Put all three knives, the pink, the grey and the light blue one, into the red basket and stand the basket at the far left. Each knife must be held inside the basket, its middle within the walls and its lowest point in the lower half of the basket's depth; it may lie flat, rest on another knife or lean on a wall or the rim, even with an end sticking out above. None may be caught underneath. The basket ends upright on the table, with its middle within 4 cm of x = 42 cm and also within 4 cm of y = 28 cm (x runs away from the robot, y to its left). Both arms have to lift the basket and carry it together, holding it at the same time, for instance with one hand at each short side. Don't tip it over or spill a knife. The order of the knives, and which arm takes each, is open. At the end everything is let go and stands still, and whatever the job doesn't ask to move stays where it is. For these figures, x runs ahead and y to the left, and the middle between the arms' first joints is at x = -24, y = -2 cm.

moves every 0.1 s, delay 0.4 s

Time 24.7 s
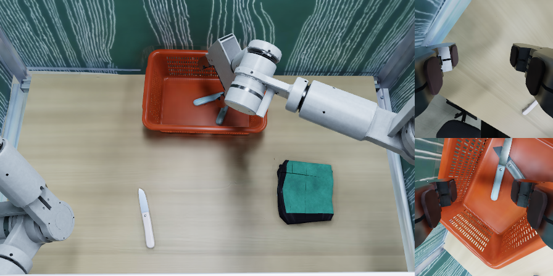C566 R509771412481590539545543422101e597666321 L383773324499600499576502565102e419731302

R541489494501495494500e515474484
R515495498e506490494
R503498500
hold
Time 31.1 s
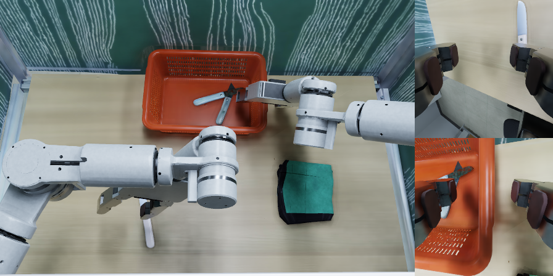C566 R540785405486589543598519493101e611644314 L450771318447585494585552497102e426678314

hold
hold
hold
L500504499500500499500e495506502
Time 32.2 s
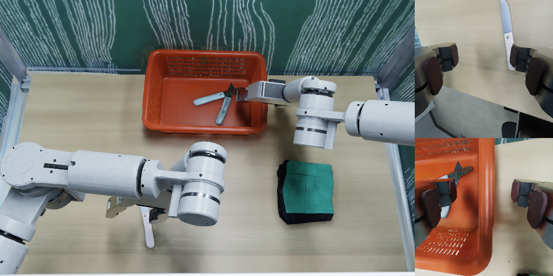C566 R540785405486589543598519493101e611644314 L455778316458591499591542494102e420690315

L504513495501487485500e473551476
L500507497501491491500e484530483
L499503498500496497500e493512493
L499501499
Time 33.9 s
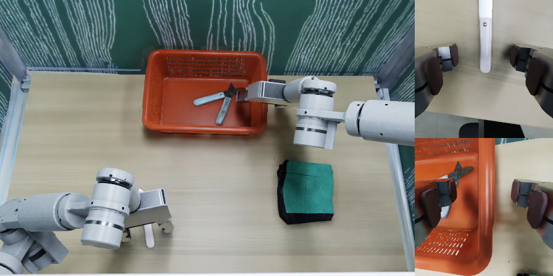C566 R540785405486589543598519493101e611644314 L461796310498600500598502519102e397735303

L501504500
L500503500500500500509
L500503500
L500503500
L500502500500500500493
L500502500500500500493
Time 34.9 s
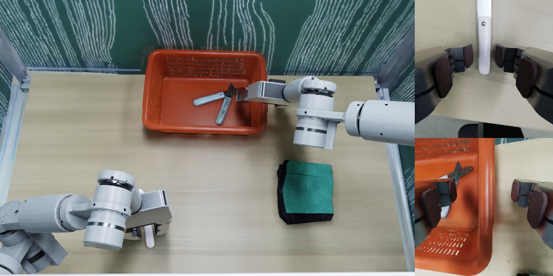C566 R540785405486589543598519493101e611644314 L462798311499600500598501519050e396736302

L500502500500500500491
L500502499500500500496
L500502499500500500505
L500503500
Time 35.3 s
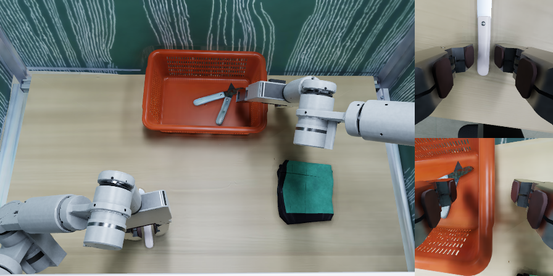C566 R540785405486589543598519493101e611644314 L462799311499600500598501519041e396736302

L500503500500500500494e501505495
L499502500500501500489e502505495
L501501499500501500505
hold
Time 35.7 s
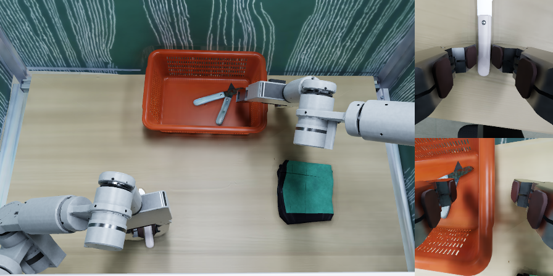C566 R540785405486589543598519493101e611644314 L462800310499600500598501519034e396737301

hold
hold
hold
hold
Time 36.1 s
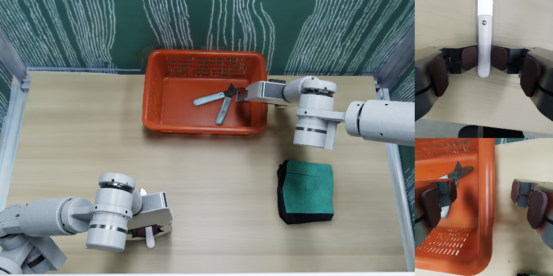C566 R540785405486589543598519493101e611644314 L463801310499600500598501518020e396738300

hold
hold
hold
hold
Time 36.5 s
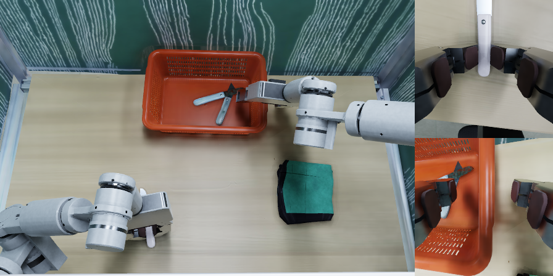C566 R540785405486589543598519493101e611644314 L463801310499600500598501518020e396738300

hold
hold
L500496509501498500500e499496504
L501485535503494499500e498482514
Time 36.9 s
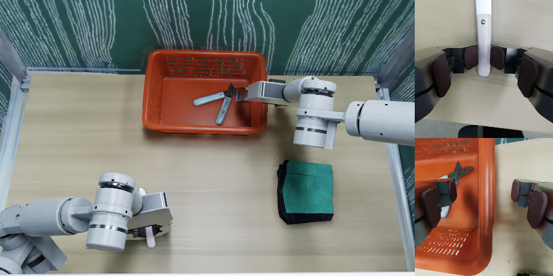C566 R540785405486589543598519493101e611644314 L463801310499600500598500518020e396738300

L503469568507490499500e497463527
L503450593510486498500e498446534
L502431606511483496500e498434535
L502416606512483494500e498427531
L500408598513484492500e497426523
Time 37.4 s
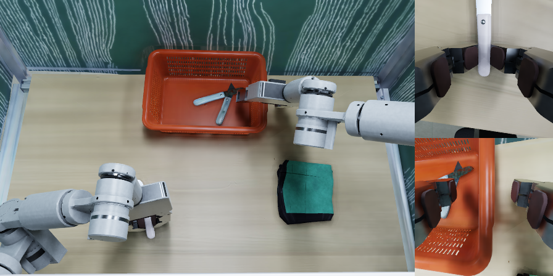C566 R540785405486589543598519493101e611644314 L462797320499600503597500524020e396732305

L499407583512486492500e497432516
L498421562509489493500e499445509
L498451535505493495500e499467504
L500480513502498498500e499487501
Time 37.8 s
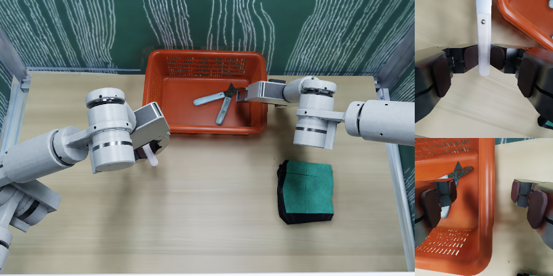C566 R540785405486589543598519493101e611644314 L463767363503598520588488546020e395706317

L500496502
hold
hold
hold
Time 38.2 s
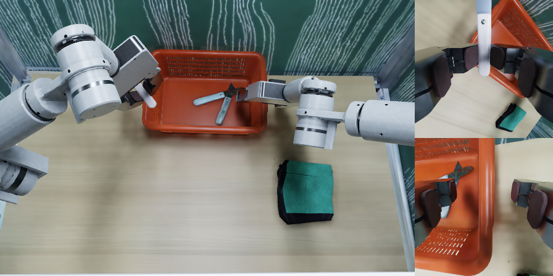C566 R540785405486589543598519493101e611644314 L462741385508595531580475555020e394686321

L504506503500501500500e500504500
L515522510501506500500e502512499
L526542517502513500500e504523497
L534560521503517501500e506532495
L538571522504520502500e508536493
L537576519505522503500e508537491
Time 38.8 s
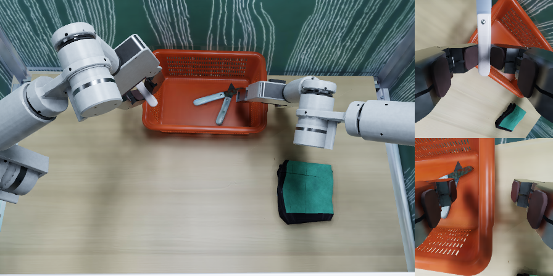C566 R540785405486589543598519493101e611644314 L464742387509594532581474553020e394688321

L534575515506522503500e507537490
L529567510506520503500e506534489
L522554505505515503500e506526490
L514533501503509502500e504516494
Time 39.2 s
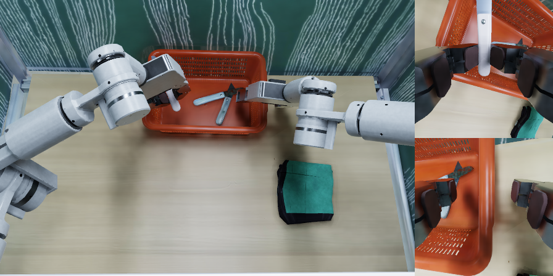C566 R540785405486589543598519493101e611644314 L480767396517593534593474526020e397700319

L505513499501504500500e501506497
L500503500
hold
hold
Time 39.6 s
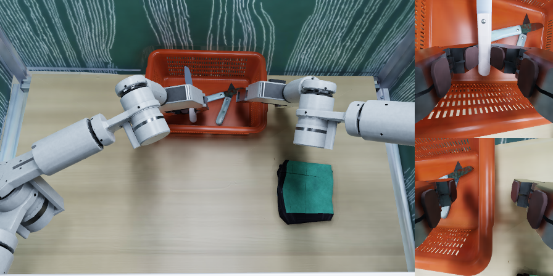C566 R540785405486589543598519493101e611644314 L491792400522591536597477499020e399712315

hold
L500499500500500500518
L500498500500500500518
L500495500500500500524
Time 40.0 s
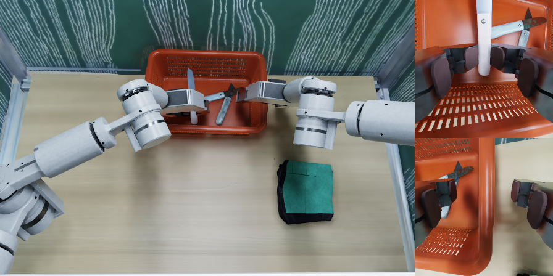C566 R540785405486589543598519493101e611644314 L492794401523590536597477496020e399713315

L500491500500500500532
L501489500500500500540
L501488500500500500540e499487505
L500486500500500500522e498485505
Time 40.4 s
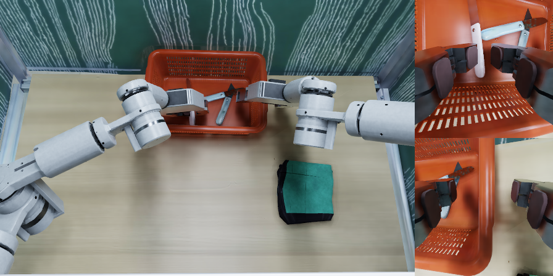C566 R540785405486589543598519493101e611644314 L492794401523590536597477496027e399713315

L498485502500500501507
L499492501
L501491501
L501487500
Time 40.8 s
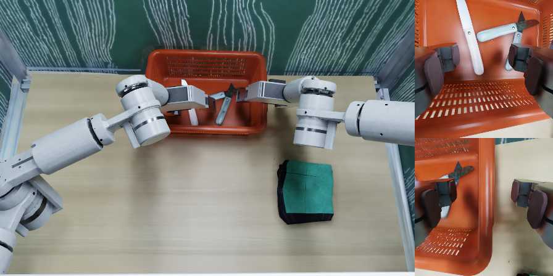C566 R540785405486589543598519493101e611644314 L493790400524590536597476496097e399710316

L501491500
L500497501
hold
hold
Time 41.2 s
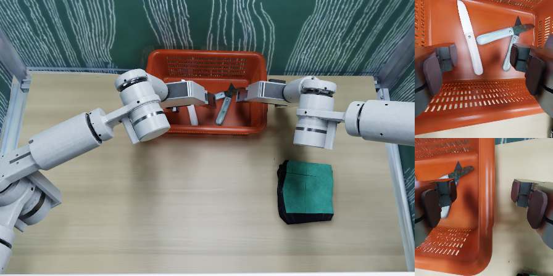C566 R540785405486589543598519493101e611644314 L492785401523591536597477496101e399707317

hold
hold
hold
hold
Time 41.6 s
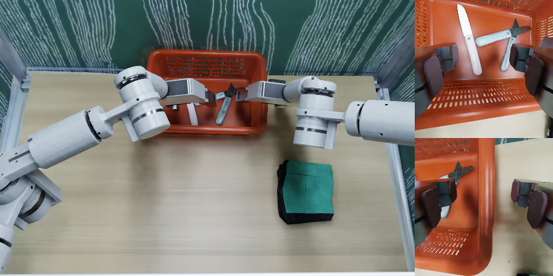C566 R540785405486589543598519493101e611644314 L492783401523590536597477496102e400705317

hold
hold
hold
hold
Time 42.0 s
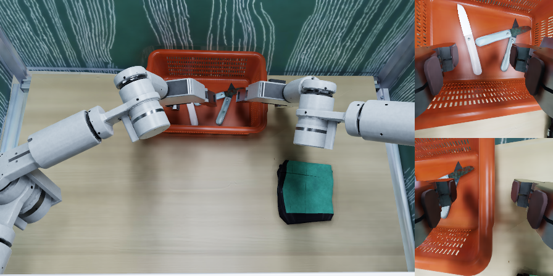C566 R540785405486589543598519493101e611644314 L492783401523590536597477496101e400705317

hold
hold
hold
hold
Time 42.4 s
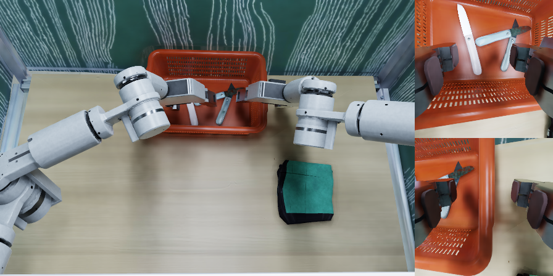C566 R540785405486589543598519493101e611644314 L492783401523590536597477496102e400705317

hold
L500501500500500500505
hold
Le496497501
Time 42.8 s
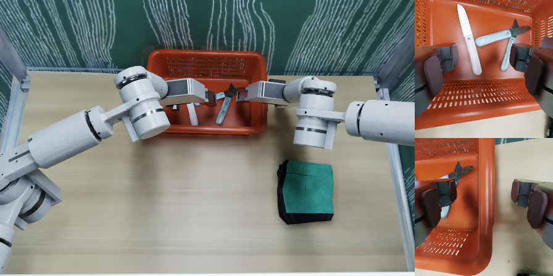C566 R540785405486589543598519493101e611644314 L492783401523590536597477496102e400705317

Le496497501
hold
hold
hold
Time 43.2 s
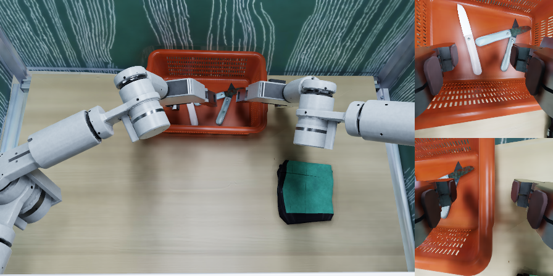C566 R540785405486589543598519493101e611644314 L492783401523590536597477496102e400705317

hold
L501498499e497497501
L503492499502503501500e496488503
L505485498503507503500e496476506
L502481498503508505500e497464507
L498479498503509506500e496455507
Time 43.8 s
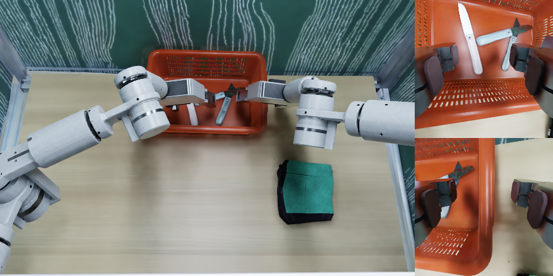C566 R540785405486589543598519493101e611644314 L492783401523591536597477496102e399705318

L491480498503510508500e495447505
L481481500502508509500e495443502
L471482502502505509500e494440498
L463482504501503508500e492440494
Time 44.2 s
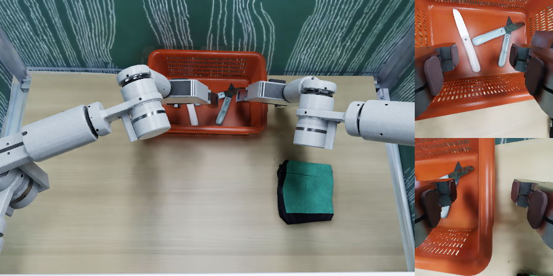C566 R540785405486589543598519493101e611644314 L494778399522591536597481488102e398695320

L456483506500501508500e493442490
L453482509501498507500e495447488
L455483509501496505500e495455487
L461483508500496503500e495463487
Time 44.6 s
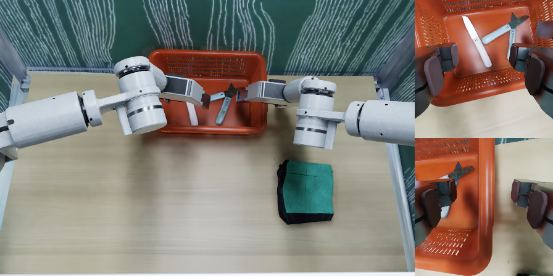C566 R540785405486589543598519493101e611644314 L487772397516592536597493476102e396672321

L469486507500496502500e497473489
L481491505500497501500e499484493
L493496502e500494497
hold
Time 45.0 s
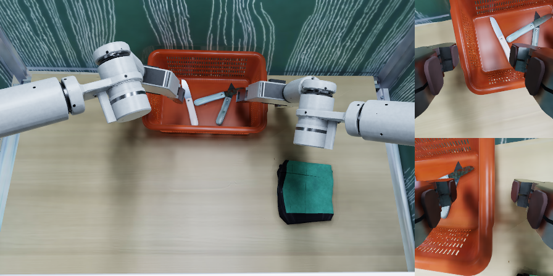C566 R540785405486589543598519493101e611644314 L468765399506594535597502477102e393649316

hold
hold
hold
L500503499e502500500
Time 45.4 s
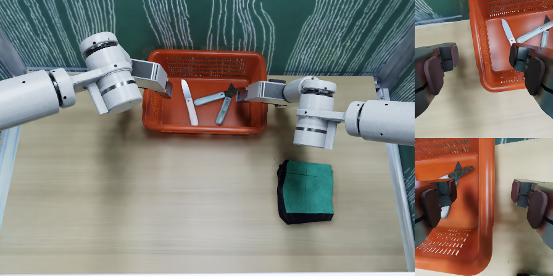C566 R540785405486589543598519493101e611644314 L461762400504594535598504480102e392643313

L499510496498500500500e505500500
L497519492495499500500e510501500
L496526490493498499500e514502501
L496530491493497499500e516503501
L497530494494496498500e519504500
L499528498494496497500e520504500
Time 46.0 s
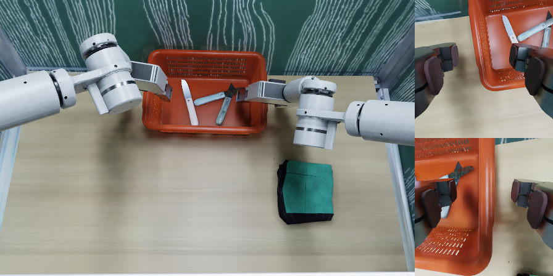C566 R540785405486589543598519493101e611644314 L461765399504595532598503480102e393642313

L499524504495496496500e520505500
L501519510498496495500e519504499
L502515515500495495500e518503499
L502511518501495496500e517505499
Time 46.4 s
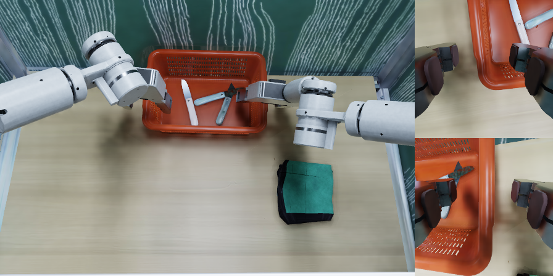C566 R540785405486589543598519493101e611644314 L460777395506597523599498485102e400643313

L504505522502496496500e516505499
L503502520503497496500e512503499
L503500515503498497500e508501499
L501499509e505501499
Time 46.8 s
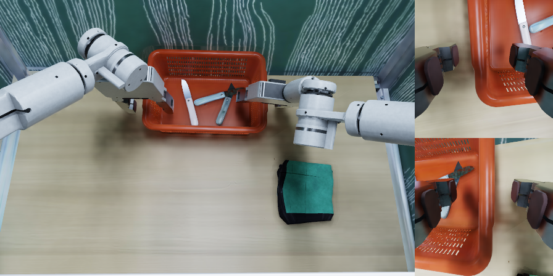C566 R540785405486589543598519493101e611644314 L461785399512597520599490491102e408645313

L500500504e503502500
hold
hold
hold
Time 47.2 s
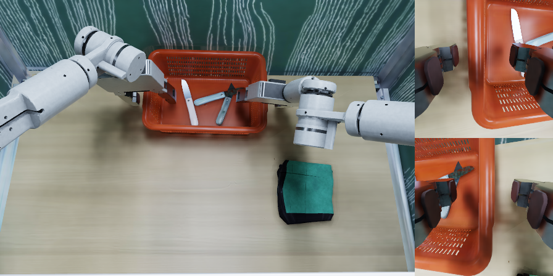C566 R540785405486589543598519493101e611644314 L463785407516596524599485495102e413647313

hold
R498503501500500500490 L501503500500500500493
R496506502500499500490 L501506500500500499493
R495506503500499500506 L500506500e489505505
R496506502 L500505500500500500508e487507506
R497505501 L502505500
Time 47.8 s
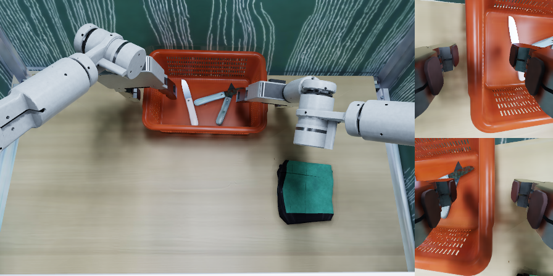C566 R540785405486589543598519493094e611644315 L463785409516595525599485495096e413647313

R497504501 L502505500
R497504501 L500504500500500500507
R497504501 L500503500e487506505
R498504501500500500476 L500503500500500500475e485508506
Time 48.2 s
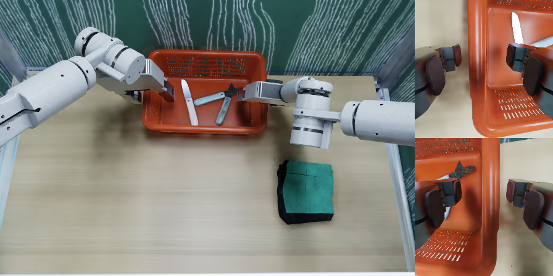C566 R539787406486589543598519493089e609646316 L462788408516596525599485495089e410649314

R499503502500500500480 L502505499500500499482
R500503501500500500510 L501504500500499499517
R500503501 L501503501
R499503501 L501502501500500500505
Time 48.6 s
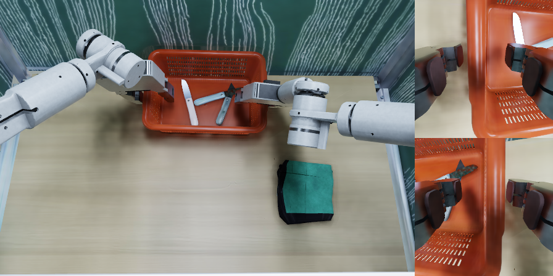C566 R537789407486589543598519494072e608647316 L463789409516595526599485494065e408651315

R499502501500500500505 L500502500500500500505e496507503
R500502501 L500502501e495507503
R500502501 L501502501
R499503501 L501503500500500500508
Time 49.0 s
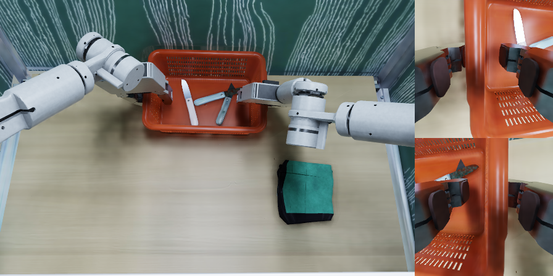C566 R537790407485589543598519494064e608648317 L463791408517595525599484495067e406653316

R499502501500500500506
R500499500500500500460 L500499500500500500460
R500498500500500500460 L500497500500500500460
R500498500500500500492 L500498500500501500496
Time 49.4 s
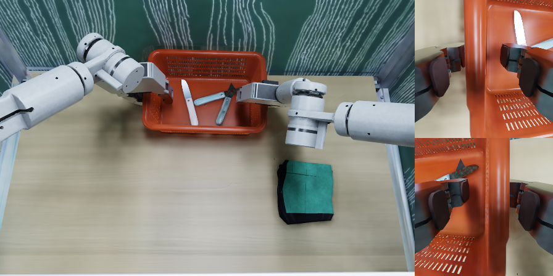C566 R536791408485589543598519494064e607649317 L463792409517595526599484495069e405654317

R500498500500500500492 L500497501500500500505
R500498500500500500505 L500498500500500500505
R500497500 L500498500
hold
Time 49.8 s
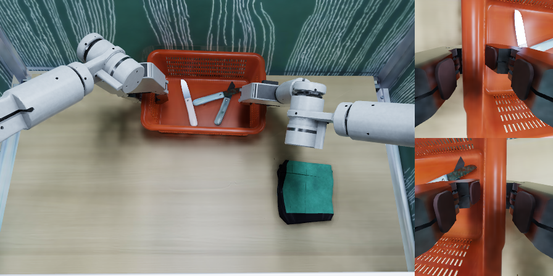C566 R537791408486589543598519493020e607649317 L463792409517595526599484495017e405654317

L500499500500500500508
hold
hold
hold
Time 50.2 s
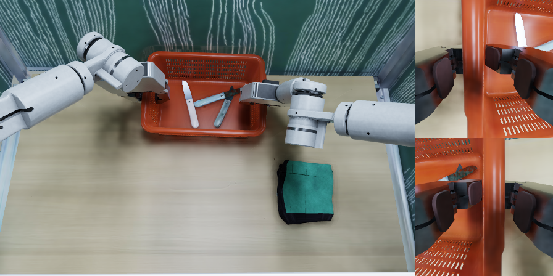C566 R537790408486589543598519493016e607649317 L463791409517595526599484495014e405654317

hold
R501496500 L500495500
R501492500 L500491501499500501500
R500488500 L500488501
